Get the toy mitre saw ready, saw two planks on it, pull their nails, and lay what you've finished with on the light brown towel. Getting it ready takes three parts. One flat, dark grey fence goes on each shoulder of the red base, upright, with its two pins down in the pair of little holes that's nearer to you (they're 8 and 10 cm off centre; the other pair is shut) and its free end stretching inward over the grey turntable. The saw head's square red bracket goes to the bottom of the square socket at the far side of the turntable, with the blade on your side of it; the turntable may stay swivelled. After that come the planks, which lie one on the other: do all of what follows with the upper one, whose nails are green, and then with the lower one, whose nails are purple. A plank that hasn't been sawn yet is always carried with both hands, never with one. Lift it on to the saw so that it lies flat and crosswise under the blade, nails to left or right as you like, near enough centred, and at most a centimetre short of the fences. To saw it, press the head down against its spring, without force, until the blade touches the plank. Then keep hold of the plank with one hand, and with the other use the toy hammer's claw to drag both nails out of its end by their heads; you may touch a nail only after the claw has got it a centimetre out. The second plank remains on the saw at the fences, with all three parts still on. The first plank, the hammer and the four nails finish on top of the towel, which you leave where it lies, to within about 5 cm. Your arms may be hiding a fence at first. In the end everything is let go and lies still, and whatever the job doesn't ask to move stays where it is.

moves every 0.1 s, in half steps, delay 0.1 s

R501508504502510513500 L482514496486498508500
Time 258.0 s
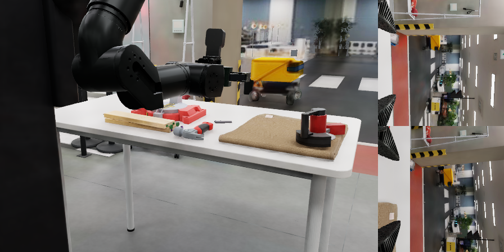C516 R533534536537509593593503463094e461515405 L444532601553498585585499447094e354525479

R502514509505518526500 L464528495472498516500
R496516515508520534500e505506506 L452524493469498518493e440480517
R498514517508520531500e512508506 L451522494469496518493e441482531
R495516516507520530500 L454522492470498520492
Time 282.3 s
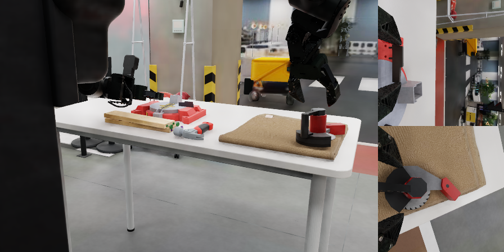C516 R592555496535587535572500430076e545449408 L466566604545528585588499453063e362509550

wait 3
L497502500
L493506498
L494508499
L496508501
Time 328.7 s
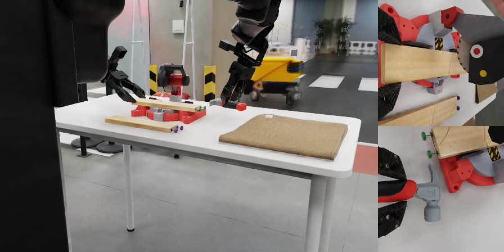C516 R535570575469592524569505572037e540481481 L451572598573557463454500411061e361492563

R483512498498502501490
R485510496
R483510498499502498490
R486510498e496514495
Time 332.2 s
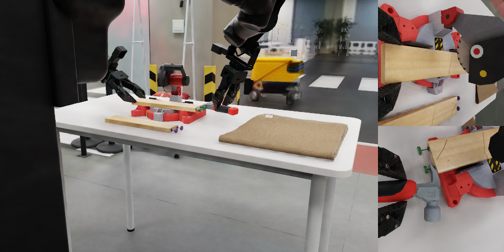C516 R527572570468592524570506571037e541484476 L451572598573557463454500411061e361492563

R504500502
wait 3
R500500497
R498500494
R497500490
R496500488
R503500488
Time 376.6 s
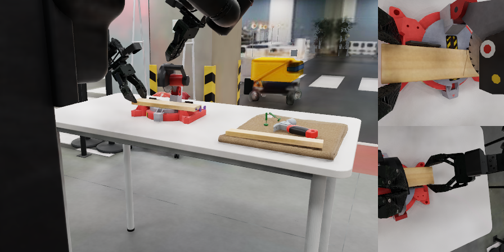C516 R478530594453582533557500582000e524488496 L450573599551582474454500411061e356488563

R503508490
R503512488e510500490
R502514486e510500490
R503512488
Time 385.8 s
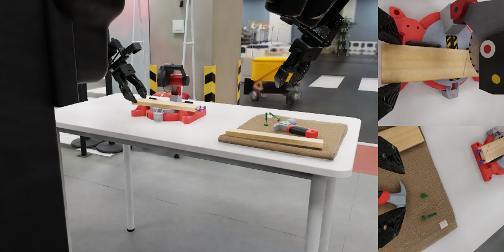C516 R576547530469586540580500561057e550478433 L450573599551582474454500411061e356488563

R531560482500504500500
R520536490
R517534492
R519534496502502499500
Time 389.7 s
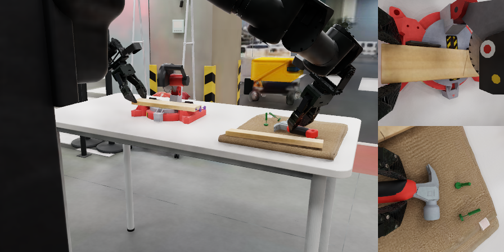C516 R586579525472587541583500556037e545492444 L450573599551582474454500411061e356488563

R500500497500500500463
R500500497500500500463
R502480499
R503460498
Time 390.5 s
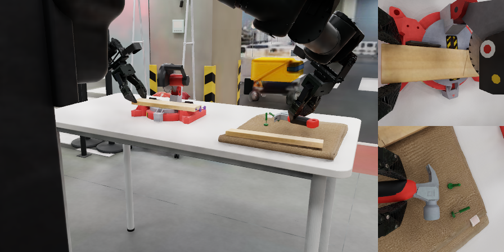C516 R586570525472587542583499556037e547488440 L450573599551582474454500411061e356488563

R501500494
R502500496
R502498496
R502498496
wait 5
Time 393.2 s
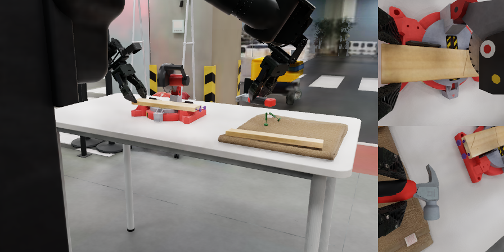C516 R556561556465587535577505564037e544491457 L450573599551582474454500411061e356488563

R463500538
R466508535498496501490
R461518542498496501490
R442522553500492503490
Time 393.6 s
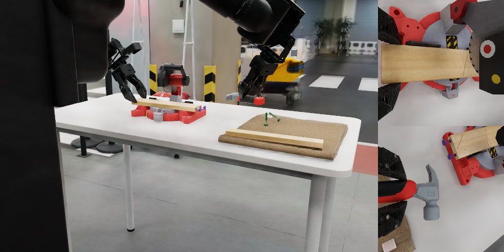C516 R548562564463587533575506566037e541493465 L450573599551582474454500411061e356488563

R452526546498494501490
R462528539498496501490
R468526531
R476522525500496500490
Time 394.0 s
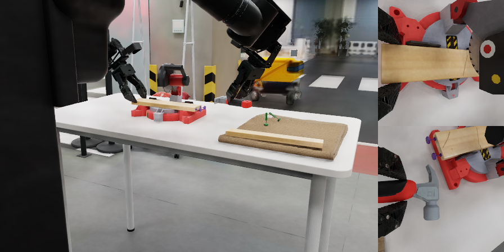C516 R539567572461586531572508569037e536495474 L450573599551582474454500411061e356488563

R480516520
R481512512
R482510506
R483510500
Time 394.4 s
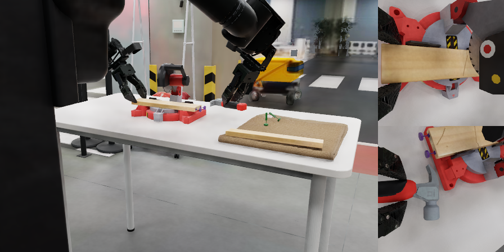C516 R535570575460586531571508570037e534496477 L450573599551582474454500411061e356488563

R483510500
R483510500e488514501
R483510500e488514501
R481506502
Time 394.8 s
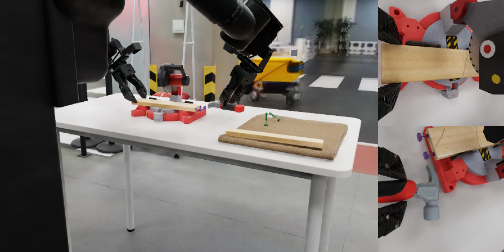C516 R533572575461587530571508570037e533497477 L450573599551582474454500411061e356488563

R491502502
R495500504
R498502504
R498502504
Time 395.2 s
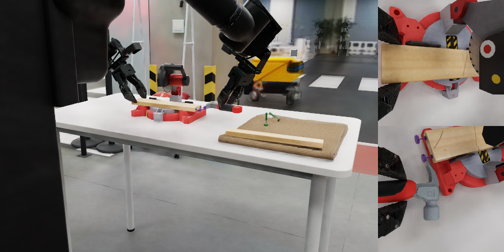C516 R531572575460587530571508570037e532498476 L450573599551582474454500411061e356488563

hold
hold
hold
hold
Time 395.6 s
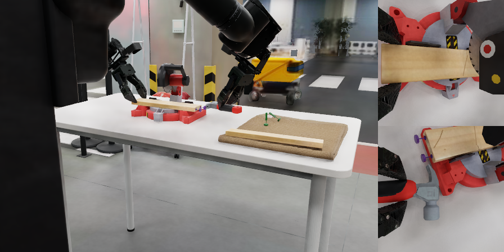C516 R531572575460587530571508570037e532498476 L450573599551582474454500411061e356488563

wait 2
R496498498501498502490
R494496495
R492496493
R494496492501498502490
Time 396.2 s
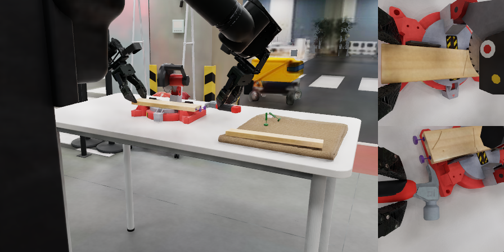C516 R530572575459586531570508571037e532499476 L450573599551582474454500411061e356488563

R493498490
R495500486
R494500485
R495500484
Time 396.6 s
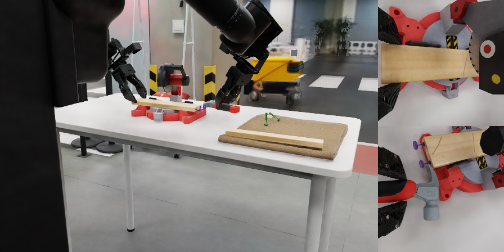C516 R528571574459586531569508571037e533499474 L450573599551582474454500411061e356488563

R499502488
R500504493
R501506494
R498506494
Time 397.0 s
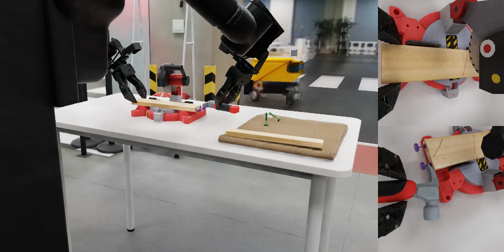C516 R528571573459586531570507571037e533500472 L450573598551582474454500411061e356488563

R498506494
R498506494
R497504492
R498502491
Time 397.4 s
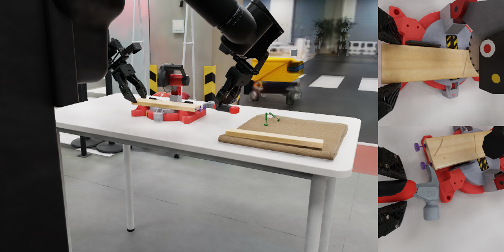C516 R528572572459586532570507571037e533500472 L450573598551582474454500411061e356488563

R497502492
R501500494
R499500496
R499500496
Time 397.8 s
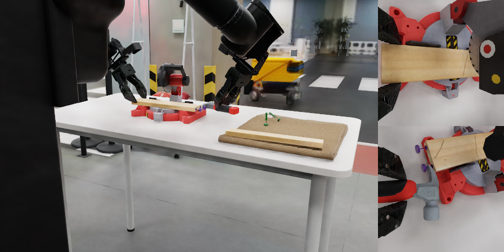C516 R528572572459586531570507571037e533500471 L450573599551582474454500411061e356488563

hold
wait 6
R499500496
R497500492
R497500490
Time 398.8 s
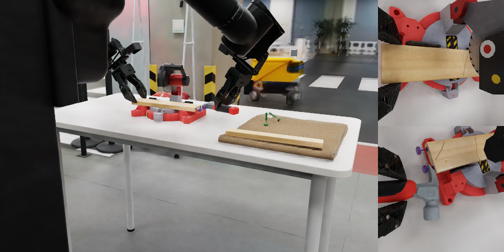C516 R527572571459586531570508571037e534500470 L450573599551582474454500411061e356488563

R496500491
R504500489
R513500490
R520502490
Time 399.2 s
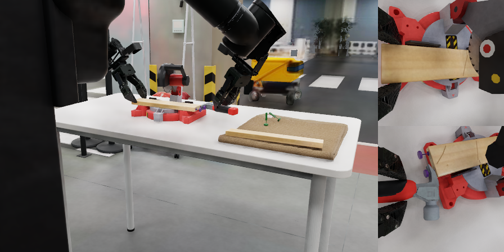C516 R527572569458585531569508571037e534501468 L450573598551582474454500411061e356488563

R521502492
R524502489
R524502489
R526502488
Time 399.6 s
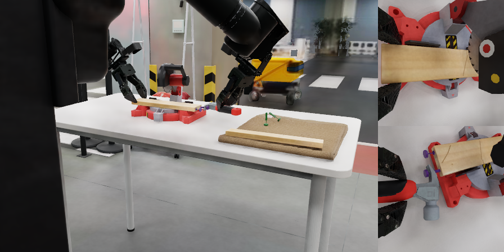C516 R530572567458585531569508572037e535500467 L451573598551582474454500411061e356488563

R524504489
R515502494
R509502496
R512500493
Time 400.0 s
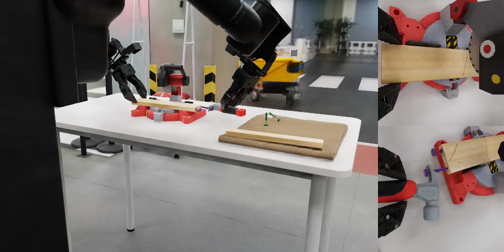C516 R533572566459586531570508571037e536499466 L450573598551582474454500411061e356488563

R516502491
R515500494
R508502497
hold
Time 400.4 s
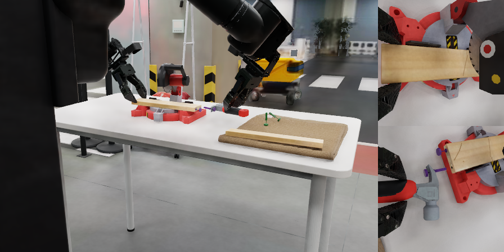C516 R536572564459586531570508571037e537499465 L450573599551582474454500411061e356488563

hold
hold
R519486488507500492490
R538474477512500486490
R551478462520500480490
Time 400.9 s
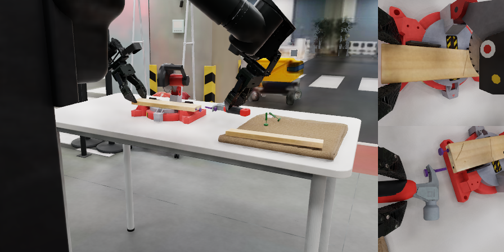C516 R538571563461586533570504571037e538499461 L450573599551582474454500411061e356488563

R552488456524500475490
R551498445522500476490
R549498446522500479490
R544502452517500482490
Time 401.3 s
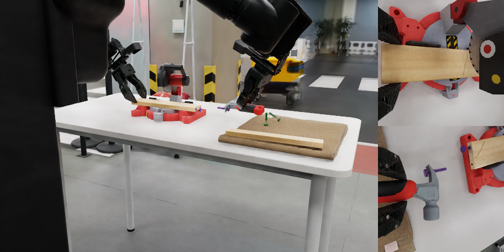C516 R549568555476584548569480570037e542496443 L450573599551582474454500411061e356488563

R546504451514500482490
R549502451517500480490
R550502450516500481490
R547504450517500480490
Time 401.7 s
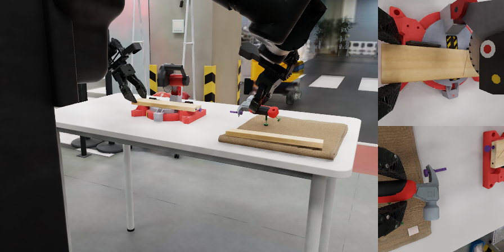C516 R559568546487580559565462566037e543490429 L450573599551582474454500411061e356488563

R545504454520500480490
R533506460514500485490
R526506465514500482490
R524500472520500477490e495482466
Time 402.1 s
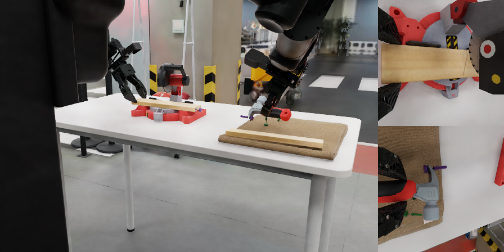C516 R567567539498572569559445559037e544484420 L450573599551582474454500411061e356488563

R512506476514498485490e494490475
R498504481515500484490
R500494487524500475490
R487502482524498475490
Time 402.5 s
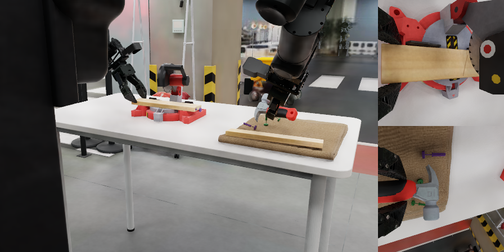C516 R571566536508561579549429550037e543481415 L450573599551582474454500411061e356488563

R485504484524500475490
R485500486525500474490
R482502486526500475490
R484504485525500476490
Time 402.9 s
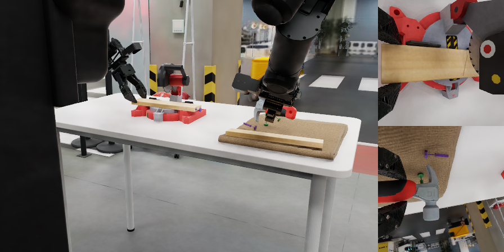C516 R569564534518542589533412535037e540482411 L450573599551582474454500411061e356488563

R486506485525500476490
R493506490515500486490
R498508494
hold
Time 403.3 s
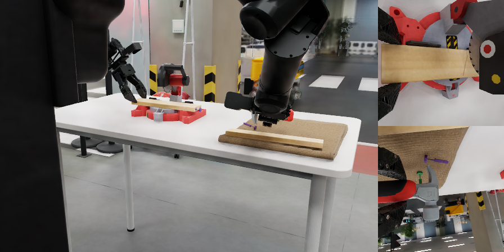C516 R567565531522528593521405523037e536488409 L450573599551582474454500411061e356488563

hold
hold
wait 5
R498474501
R498448501498500501490
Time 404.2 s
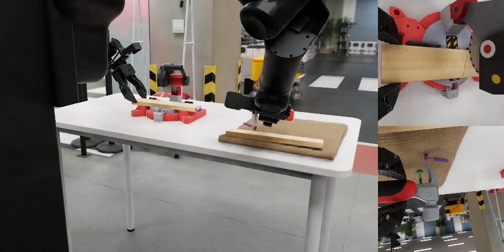C516 R567564531522527594521405523037e537487409 L450573599551582474454500411061e356488563

R490452510490500507490
R479472518484500515490
R471488524478498521490
R469496528476498525490
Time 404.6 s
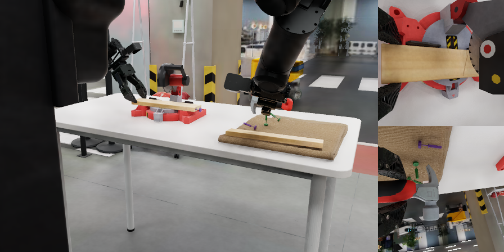C516 R565557534520537591529409530037e541478409 L450573599551582474454500411061e356488563

R467498532475500526490
R466494538475500526490
R462490546476500525490
R459494548476500525490
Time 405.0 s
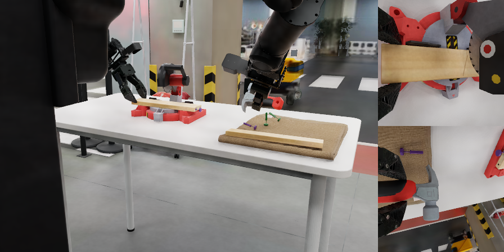C516 R559558540512557581545424547037e543477413 L450573599551582474454500411061e356488563

R451494554478500527490
R451492559478500527490
R447492559478500527490
R451492559478500527490
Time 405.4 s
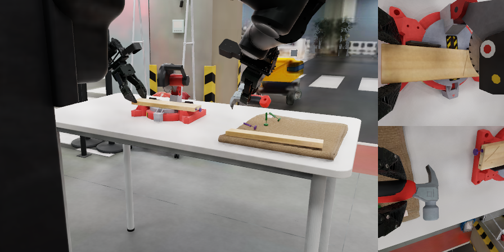C516 R549558549499572569558444560037e542488422 L450573599551582474454500411061e356488563

R452496556478500527490
R455500556476500525490
R455512551475500526490
R459520545475500526490
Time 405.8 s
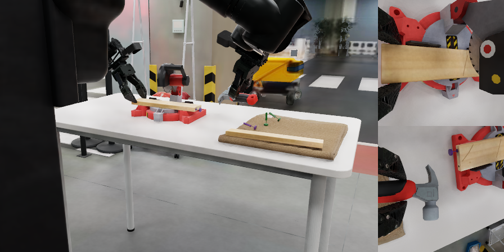C516 R540559558485582555566467567037e541496439 L450573599551582474454500411061e356488563

R466532538473502528490
R468538534475502526490
R481526522485500516490
R484524515487500512490
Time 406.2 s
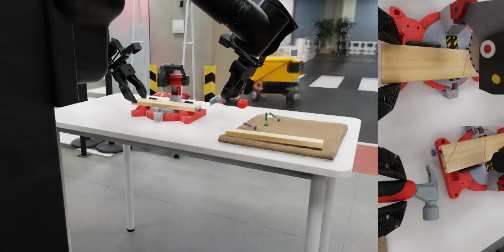C516 R534565565470586541570491570037e538499457 L450573599551582474454500411061e356488563

R481526512485500514490
R477526512486500515490
R484520509491500512490
R485514504495500506490
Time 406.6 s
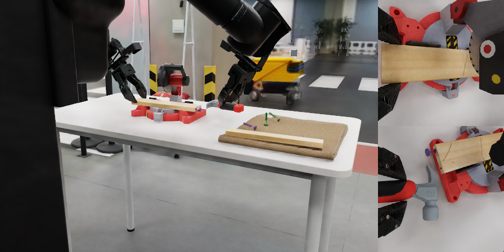C516 R531569568463587534571503570037e536500465 L450573599551582474454500411061e356488563

R480510497
R479510496
R479512496
R479512496497498502490
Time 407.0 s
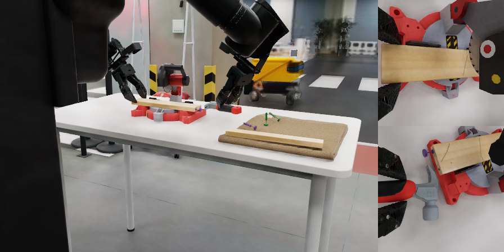C516 R529571568462586533571505570037e535500466 L450573599551582474454500411061e356488563

R479510496
R486508495
R492504496
R493504498
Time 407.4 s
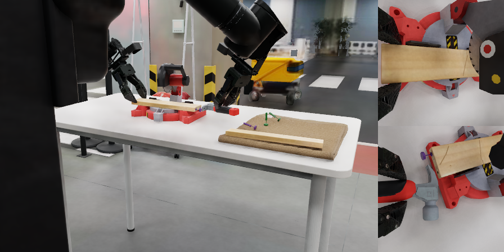C516 R527572568461586532571506571037e535501466 L450573599551582474454500411061e356488563

R493502498
R493502498
R495504496
R495504496
R496504498
R496502498
R496502498
R494502499
R494502499
R494502499
R491500494
R487496492500498503490
R487496490
R490496490
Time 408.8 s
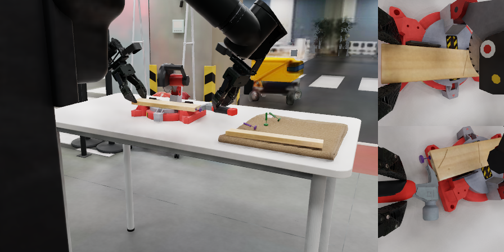C516 R525572567460586531570507571037e535501466 L450573599551582474454500411061e356488563

R490498487
R492498486
R494500485
R494502485
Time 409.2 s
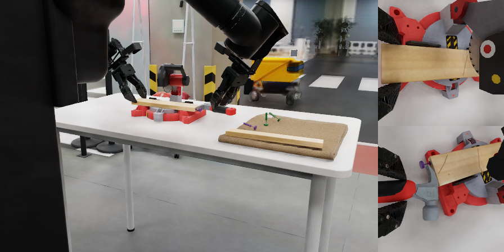C516 R524571565460586531570507571037e535501464 L450573599551582474454500411061e356488563

R496504491
R497506492
R497506492
R497506492
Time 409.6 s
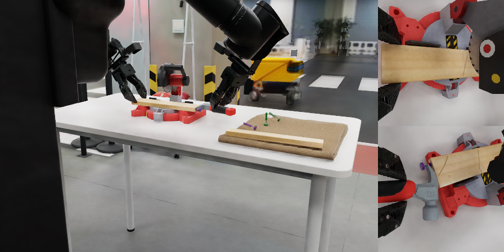C516 R523571564460586532570506571037e535502462 L450573598551582474454500411061e356488563

R497506492
R496506495
R496504495
R495502494
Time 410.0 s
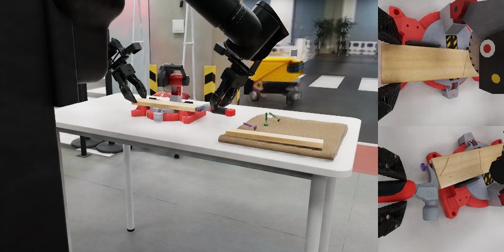C516 R523572564460586531570507571037e535502462 L450573598551582474454500411061e356488563

R497502492
R499500496
hold
hold
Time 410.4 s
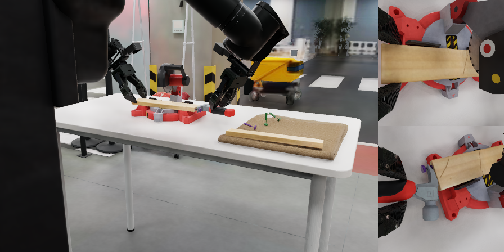C516 R523572563460586531570507571037e535502461 L450573598551582474454500411061e356488563

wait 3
R498500494
R497500490
R496502488
R496502488
R503500488
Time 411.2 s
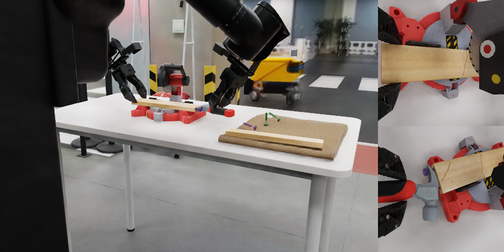C516 R522572561459586531570507571037e536502460 L450573599551582474454500411061e356488563

R512500489
R519502488
R519502488
R520504487
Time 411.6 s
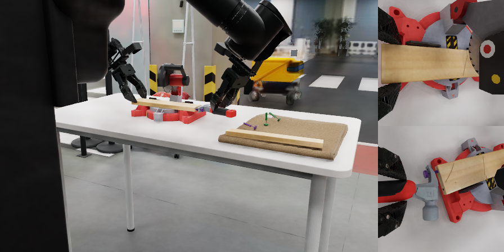C516 R524571560459586531570507571037e537502458 L450573598551582474454500411061e356488563

R523504488
R523504488
R522502489
R510502493
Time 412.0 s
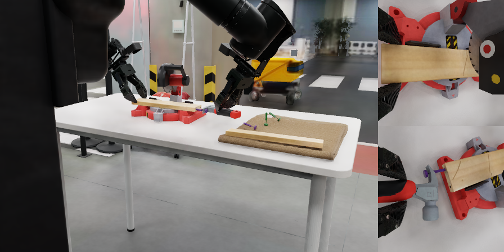C516 R528572557460586531570507571037e537501456 L450573598551582474454500411061e356488563

R508502494
R510502493
R514500492
R514500492
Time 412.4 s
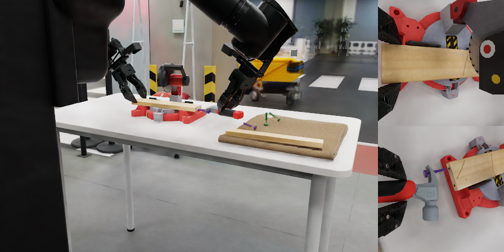C516 R530572556460586531570507571037e538500455 L450573599551582474454500411061e356488563

R508502494
R503502498
hold
hold
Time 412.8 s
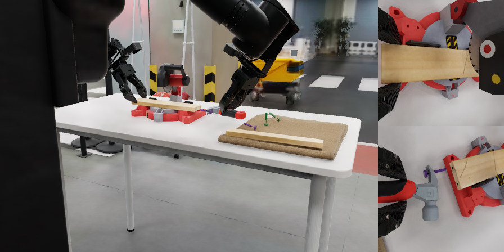C516 R531572555460586531570507571037e539499454 L450573599551582474454500411061e356488563

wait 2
R517470490503500498490
R537438480508500494490
R556414475514500485490
R555408474517500482490
R563420471520500480490
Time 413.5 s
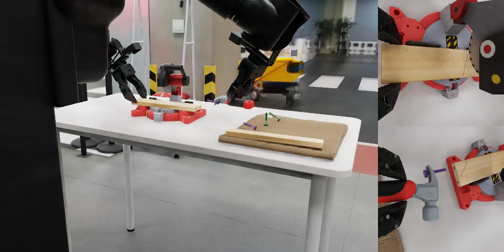C516 R539560552465586537570498572037e543494446 L450573599551582474454500411061e356488563

R575436464520500480490
R573466461517500482490
R571486462515500484490
R564498462512500486490
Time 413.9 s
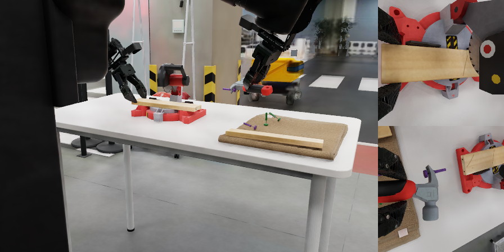C516 R552548546475584549568479570037e546486432 L450573599551582474454500411061e356488563

R568502461512502486490
R570504463512502486490
R572508459512502486490e497472460
R545506474507502490490e496486475
